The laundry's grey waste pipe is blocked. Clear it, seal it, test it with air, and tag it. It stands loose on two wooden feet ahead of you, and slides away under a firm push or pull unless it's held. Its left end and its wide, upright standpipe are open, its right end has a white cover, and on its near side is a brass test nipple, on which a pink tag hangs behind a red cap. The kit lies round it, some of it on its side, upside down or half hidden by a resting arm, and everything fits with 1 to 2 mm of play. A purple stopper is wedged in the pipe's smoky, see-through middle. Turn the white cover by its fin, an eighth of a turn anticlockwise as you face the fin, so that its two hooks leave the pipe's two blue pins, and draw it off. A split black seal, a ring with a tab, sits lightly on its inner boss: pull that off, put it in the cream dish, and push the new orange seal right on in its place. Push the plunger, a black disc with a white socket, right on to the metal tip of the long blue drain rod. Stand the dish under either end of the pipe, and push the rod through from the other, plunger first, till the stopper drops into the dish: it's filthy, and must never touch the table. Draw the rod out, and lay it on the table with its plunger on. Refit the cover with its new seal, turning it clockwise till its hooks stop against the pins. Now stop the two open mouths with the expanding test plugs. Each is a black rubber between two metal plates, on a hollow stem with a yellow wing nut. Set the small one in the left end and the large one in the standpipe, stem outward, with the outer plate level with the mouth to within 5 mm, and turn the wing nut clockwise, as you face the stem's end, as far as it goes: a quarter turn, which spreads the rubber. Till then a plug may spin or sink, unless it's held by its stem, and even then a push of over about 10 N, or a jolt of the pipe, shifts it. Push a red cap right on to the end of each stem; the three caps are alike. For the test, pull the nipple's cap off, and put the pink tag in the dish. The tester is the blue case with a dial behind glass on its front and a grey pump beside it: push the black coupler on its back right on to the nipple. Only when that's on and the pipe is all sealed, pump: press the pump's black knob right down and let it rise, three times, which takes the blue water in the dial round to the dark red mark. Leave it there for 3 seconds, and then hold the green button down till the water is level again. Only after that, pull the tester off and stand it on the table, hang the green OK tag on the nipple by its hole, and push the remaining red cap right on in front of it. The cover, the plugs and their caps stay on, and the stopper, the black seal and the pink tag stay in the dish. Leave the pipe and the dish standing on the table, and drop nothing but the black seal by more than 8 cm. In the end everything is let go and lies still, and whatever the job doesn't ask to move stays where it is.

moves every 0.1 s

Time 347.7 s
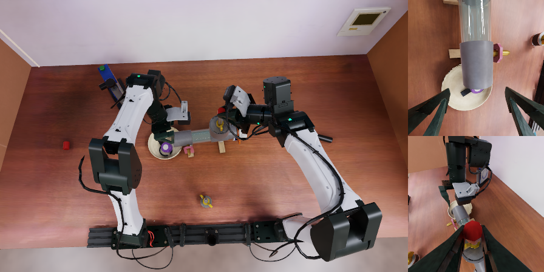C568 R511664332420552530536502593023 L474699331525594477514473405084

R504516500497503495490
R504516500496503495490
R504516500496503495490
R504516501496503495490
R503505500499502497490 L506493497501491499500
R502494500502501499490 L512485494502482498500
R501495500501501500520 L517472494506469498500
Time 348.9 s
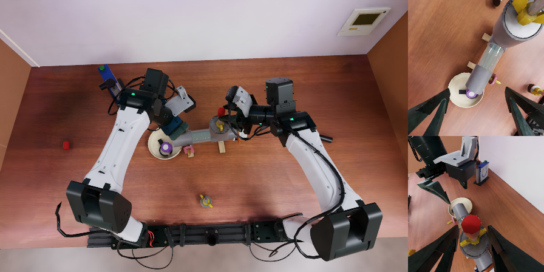C568 R514666332421554528537505593041 L483679335530593519567493426084

R517483491503499500500 L509480486512452496477
R514475494506500501500 L504497482513452496477
R508474495507499501500 L496521472513451496488
R503476496507499501500 L490535469515449496500
R500478497507498501500 L487544465515449495500
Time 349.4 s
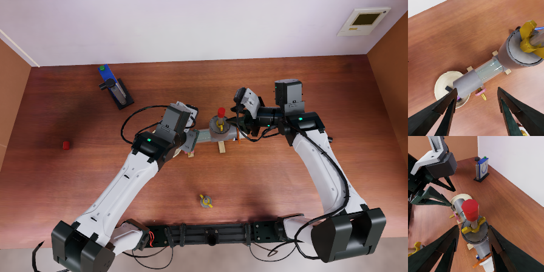C568 R518665330421555528538507592041 L487682328518584551595500468062

R500478498506499501500 L486545466517449494500
R500479498506499500500 L490541468516455494500
R500479498506499500500 L492538471516461495500
R500478499507499501500 L493531483513473497500
R500479499506500501500 L493532491508482499500
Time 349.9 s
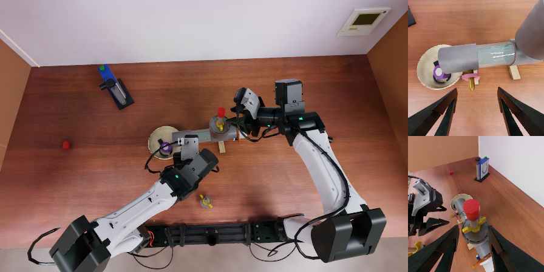C568 R518665330421555527537507593041 L489699317498576565600497507062

R500479499506500501500 L490525499505489501500
R500479499506500501500 L491518501503493501500
R500479499506499500500 L492509500503495501500
R500479499506499500500 L491506498502496501500
R500479499506500501500 L491505497502497501500
